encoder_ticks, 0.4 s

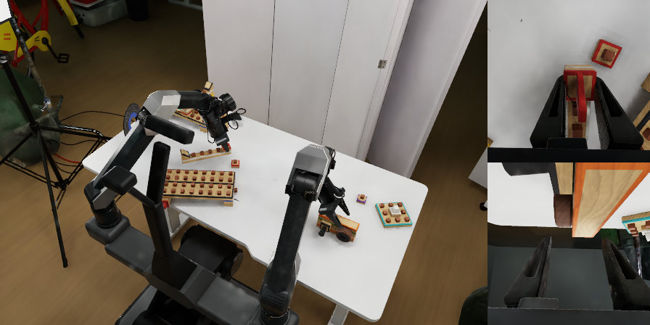R joints 8 125 -85 59 -39 -80, 334 -389 89, 1 -64 -77, 100 1 0, 53. L joints -24 139 -118 52 -6 15, 439 120 75, 25 -21 -95, -64 -77 0, 31. Camera -457 -517 1042, 61 38 -69, 53 -85 0
2142,3465,1079,2722,1603,1140,53,1778,3629,711,2640,1984,2221,31

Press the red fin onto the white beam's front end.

2142,3465,1079,2722,1603,1140,53,1751,3642,651,2692,1943,2333,0
